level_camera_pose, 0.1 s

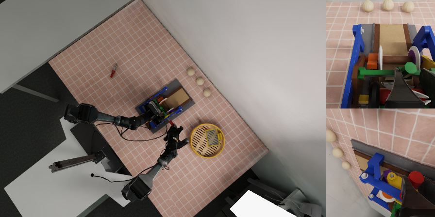R 68 1307 74, 8 76 64, -71 50 -50, 18. L -18 1284 179, 62 64 44, 58 0 -81, 31. Camera 1400, 0 99 14, 100 0 0
R517827269508576564429550450018 L496821295562564544558500419031

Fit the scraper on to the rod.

R517827269508576564429550450000 L496821295562564545559500419031
